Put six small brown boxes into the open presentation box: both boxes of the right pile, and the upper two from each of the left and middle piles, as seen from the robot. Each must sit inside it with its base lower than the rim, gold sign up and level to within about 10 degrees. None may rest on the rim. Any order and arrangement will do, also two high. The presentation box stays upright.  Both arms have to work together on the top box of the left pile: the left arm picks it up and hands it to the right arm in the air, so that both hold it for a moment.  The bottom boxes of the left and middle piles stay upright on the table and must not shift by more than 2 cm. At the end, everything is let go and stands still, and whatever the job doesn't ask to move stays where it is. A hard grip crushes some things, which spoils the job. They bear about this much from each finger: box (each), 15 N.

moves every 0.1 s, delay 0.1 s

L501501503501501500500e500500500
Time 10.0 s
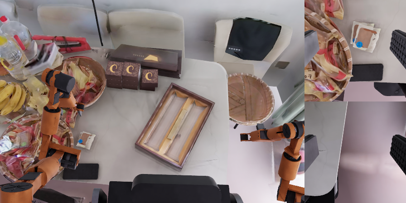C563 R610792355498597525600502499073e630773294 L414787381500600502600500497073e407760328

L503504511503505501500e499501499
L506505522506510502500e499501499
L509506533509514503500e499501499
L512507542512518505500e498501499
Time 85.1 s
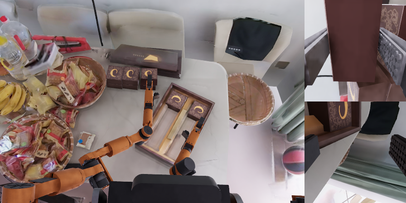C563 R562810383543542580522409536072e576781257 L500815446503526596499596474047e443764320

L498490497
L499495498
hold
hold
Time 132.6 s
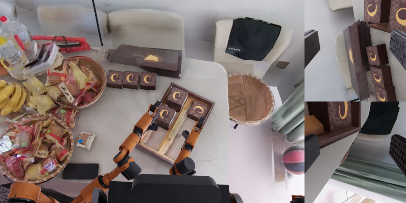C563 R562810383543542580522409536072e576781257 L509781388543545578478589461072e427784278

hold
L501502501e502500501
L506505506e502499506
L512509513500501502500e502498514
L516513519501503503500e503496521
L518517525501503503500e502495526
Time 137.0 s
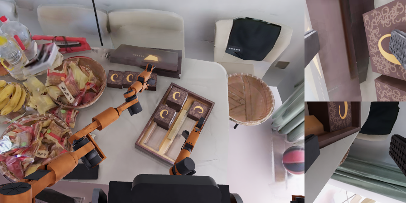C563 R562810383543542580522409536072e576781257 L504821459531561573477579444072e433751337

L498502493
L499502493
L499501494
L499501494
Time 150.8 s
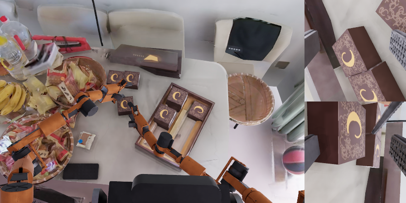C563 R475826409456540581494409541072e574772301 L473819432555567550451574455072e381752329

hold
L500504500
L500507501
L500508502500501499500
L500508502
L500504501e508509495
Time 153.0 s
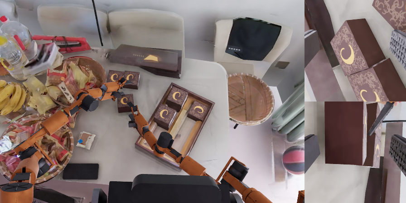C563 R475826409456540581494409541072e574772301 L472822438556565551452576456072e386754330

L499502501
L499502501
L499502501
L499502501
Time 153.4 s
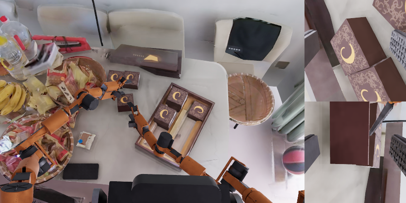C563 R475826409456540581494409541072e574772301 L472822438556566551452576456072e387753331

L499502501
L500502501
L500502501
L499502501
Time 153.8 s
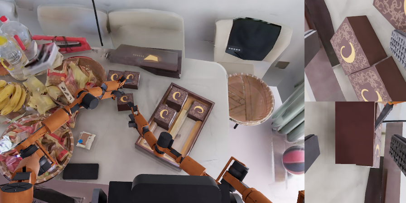C563 R475826409456540581494409541072e574772301 L472823439556566551451575456072e387753331

hold
hold
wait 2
R499501503499500500500
R498502506498500500500
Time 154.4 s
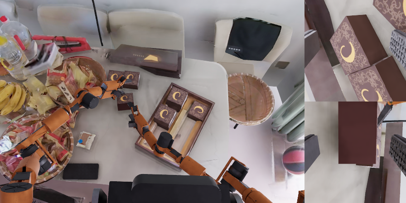C563 R474826410456540581495409542072e573772301 L472823439556566551451575456072e387752331

R498501506
R498501505498499500500
R498501505
R498500505e494498498
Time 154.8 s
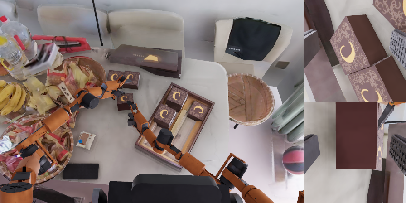C563 R473826412455542579494411544072e572770304 L472823439556566551451575456072e387752331

R500502504499500500500e493499497
R499501502
R499501502499500500495
R498501502500500500495
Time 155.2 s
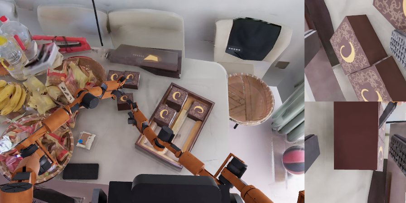C563 R473827413455543578494411545071e571769304 L472823439556566551451575456072e387752331

R498501503500500500495
R498501502500500500495
R499501502500500500495
R499501502500500500495
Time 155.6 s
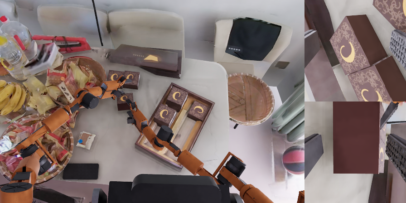C563 R473828414455543578494411546063e569769305 L472823439556566551451575456072e387752331

R499501502500500500495
R498501502500500500495
R499501502500500500495
R499500502500500500495
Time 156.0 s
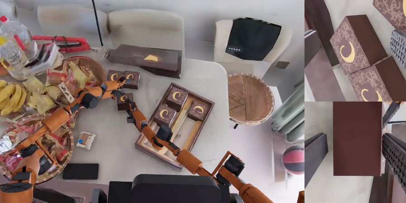C563 R472828415455543578494411546057e568768305 L472823439556566551451575456072e387752331

R499500502500500500495
R499501502500500500495
R499501502500500500495
R499501502500500500495
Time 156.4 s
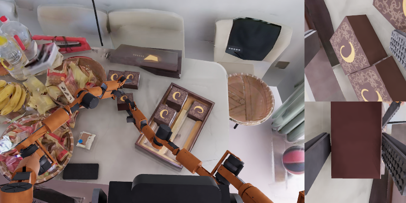C563 R471828416455543578494411545049e567767306 L472823439556566551451575456072e387752331

R499501501500500500495
R499500500500500500495
R500500500500500500495
R500500500500500500495
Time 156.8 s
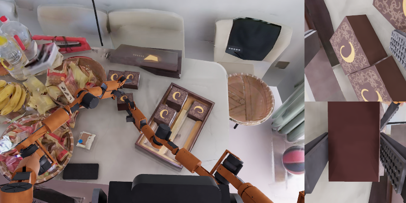C563 R471828416455543578495411545047e567767306 L472823439556566551451575456072e387752331

R500500500500500500508
hold
hold
hold
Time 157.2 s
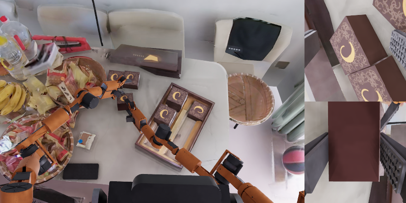C563 R471828416455543578495411545047e567767306 L472823439556566551451575456072e384751331

hold
L493494499e492497499
L473480497501499500500e470488495
L452463491e446477488
L442453482e433466482
L446452473e434460478
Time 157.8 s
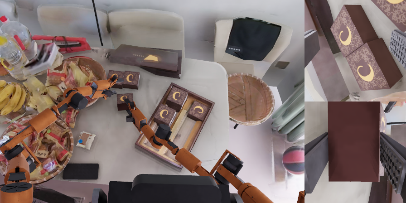C563 R471828416455543578494411545047e567767306 L456811434555566551451575455072e370744327

L459461470500501500500e447462479
L473474478e466472485
L489489491e487488494
L498498499
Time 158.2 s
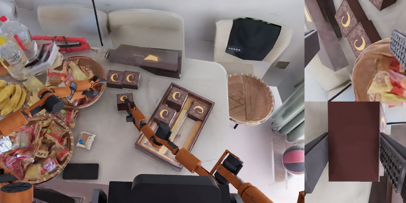C563 R471828416455543578494411545047e567767306 L443800426555567550450575456072e353733322

L501498501
L501498501
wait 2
R500499499e500501498
R500495496500501501500e501504494
R499490492500502502500e503507489
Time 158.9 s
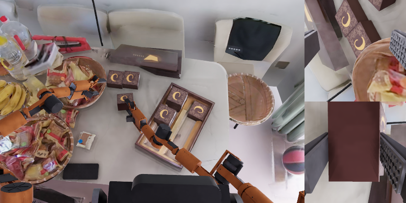C563 R470827415455542579496411545047e567768303 L443800426555566550451575456072e352733321

R501485489499503503500e505510484
R506481488499505504500e507513480
R514476490499506504500e508514476
R524473492499507503500e509515471
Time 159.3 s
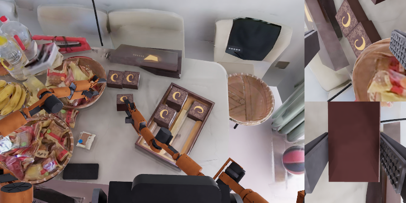C563 R473818411458541581502411546047e569772296 L443800426556566550451575456072e352733321

R537471495498510504500e510515468
R549471497499511503500e511514466
R561472499499512501500e512513465
R572475498499514500500e511511464
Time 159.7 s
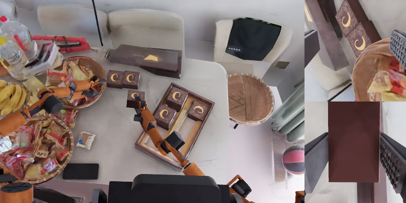C563 R495804409471540587514412546047e573778281 L443800426556566550451575456072e352733321

R580478496499514499500e512510464
R585482493498514497500e512508465
R585484491498514497500e511506468
R580486488498512496500e510504470
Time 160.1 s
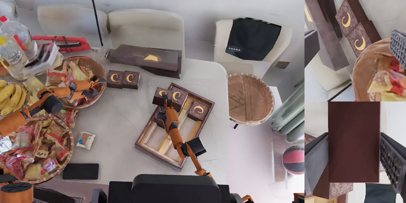C563 R525796405488542590519412544047e577781269 L443800426556566550451575456072e352733321

R573489486498511496500e509503473
R561491486499509497500e507502478
R545494488499506497500e506501483
R527497492499504498500e503500491
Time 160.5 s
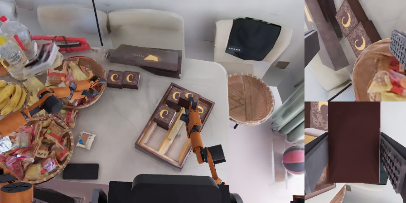C563 R550792400502544590521412543047e580782260 L443800426556566550451575456072e352733321

R511499497e501500497
R503500500
hold
hold
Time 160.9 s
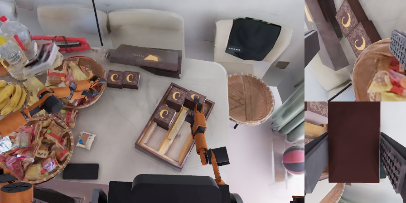C563 R553792399503545589521412543047e581782259 L443800426556566550451575456072e352733321

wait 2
R507511505500501500500e503501501
R519535515500504500500e507501502
R529554520500506499500e509502504
R524545514500504499500e508501503
R511519506e504501502
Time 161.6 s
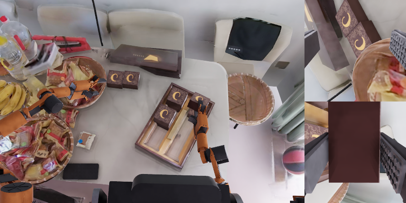C563 R563810404509546589523412543047e583783259 L443800426556566550451575456072e352733321

R502503502
hold
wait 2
R499503501499499500500
R499506503499497500500
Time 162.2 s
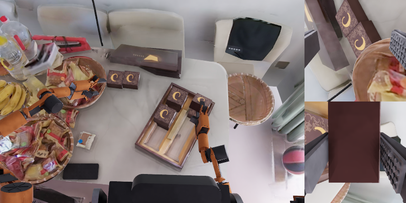C563 R563811405509546589523413543047e585783260 L443800426556566550451575456072e352733321

R500505502
R500504500
R500505500
R500506500
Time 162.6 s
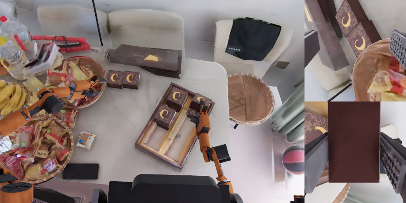C563 R563812406508546589522413543047e586783261 L443800426556566550451575456072e352733321

R500507500
R500507500
R500504500500500499526
R500502500500500500526
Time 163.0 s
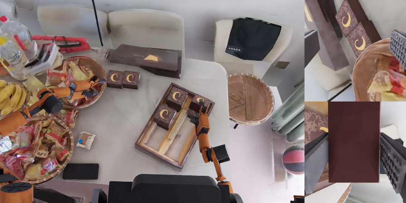C563 R564815406508546589522412543061e587783261 L443800426556566550451575456072e352733321

R500502500500500500519e505501503
R500502500
R500502500
hold
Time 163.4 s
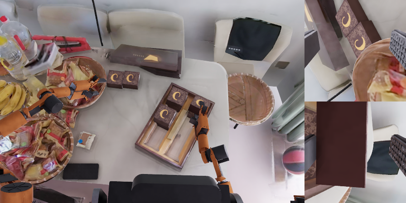C563 R563815406508546589522413543071e587783261 L443800426556566550451575456072e352733321

R500503500
R500505500
R500502496
R500498491
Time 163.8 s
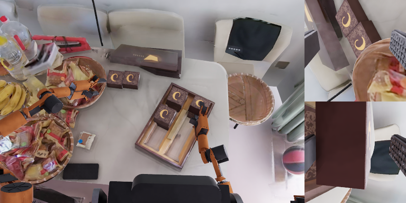C563 R563817405508546589522413543071e587783260 L443800426556566550451575456072e352733321

R500499493
R500499494
R499497493
R499498494
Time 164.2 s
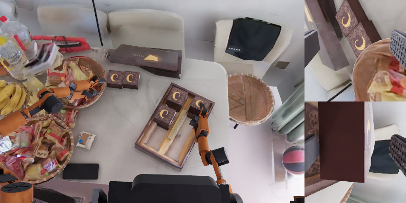C563 R563815402508546589522412543071e587783257 L443800426556566550451575456072e352733321

R500499494
R500498494
R500498494
R499499496
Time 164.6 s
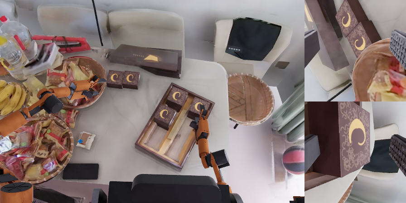C563 R562815400508546589522413543071e587783256 L443800426556566550451575456072e352733321

R499499496
R499499496
R500499496
R500499496
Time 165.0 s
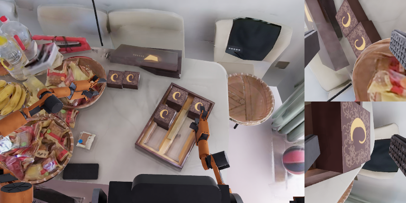C563 R562814398508546589522412543071e587783254 L443800426556566550451575456072e352733321

R500499496
R500499498e504501501
R500494497e504501501
R500489496
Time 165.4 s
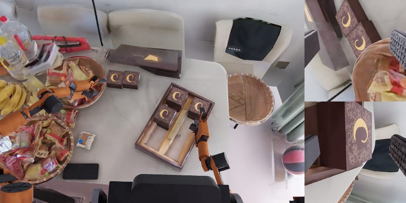C563 R562813397508546589522413543071e588783253 L443800426556566550451575456072e352733321

R500492497
R500498499
hold
hold
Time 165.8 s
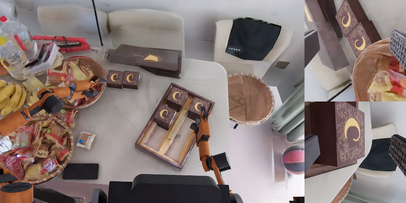C563 R562810396508545589521412543071e588783251 L443800426556566550451575456072e352733321

hold
R502495496e498499496
R509482487499501501500e497498486
R516470477e496496475
R519464471e496494469
R519466472500500500500e497493470
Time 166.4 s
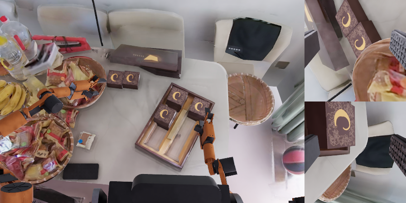C563 R568799388508546588522413544071e587782245 L443800426556566550451575456072e352733321

R514477481e499495479
R506491491e500498490
R501499498
hold
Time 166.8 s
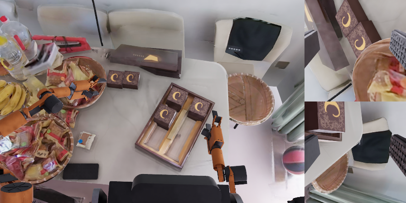C563 R571793383508546589522412543071e586781239 L443800426556566550451575456072e352733321

hold
hold
hold
hold
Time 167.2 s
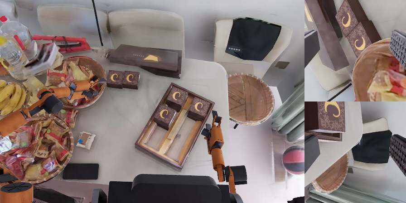C563 R571793383508546589522412543071e586781239 L443800426556566550451575456072e352733321

hold
hold
hold
hold
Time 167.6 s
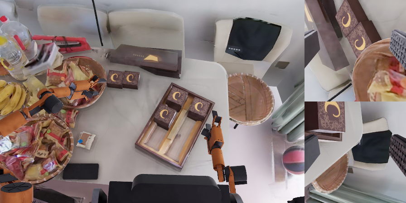C563 R571793383508546589522412543071e586781239 L443800426556566550451575456072e352733321

hold
hold
hold
hold
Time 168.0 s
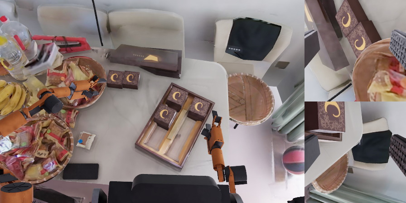C563 R571793383508546589522412543071e586781239 L443800426556566550451575456072e352733321

done
